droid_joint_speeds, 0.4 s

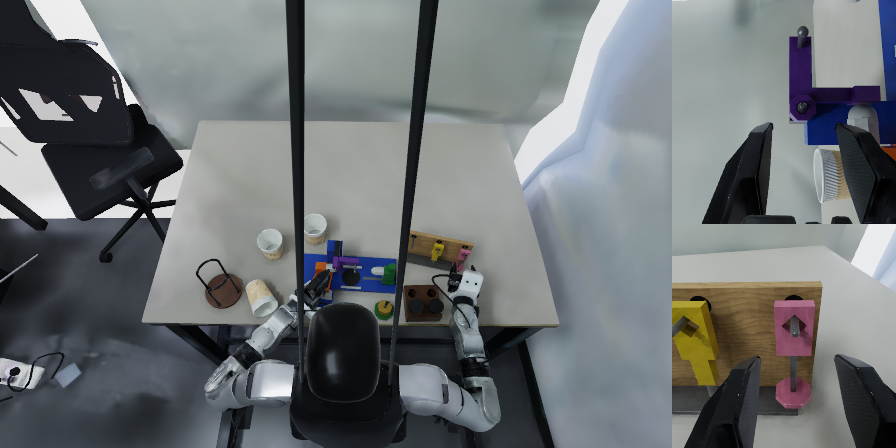R joints 5 -45 -6 -13 51 12 -18, 328 -307 100, 96 -19 -18, -20 -98 0, 38. L joints -5 46 -25 -26 53 -3 -3, 286 52 117, 78 -62 -2, -1 2 -100, 36. Camera -117 3 1061, 51 3 -86, 3 -100 -2

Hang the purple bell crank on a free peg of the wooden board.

[0.00, 0.00, 0.00, 0.00, 0.00, 0.00, 0.00, 0.51, -0.19, -0.11, -0.07, 0.13, 0.01, 0.02, -0.06, 0.57]
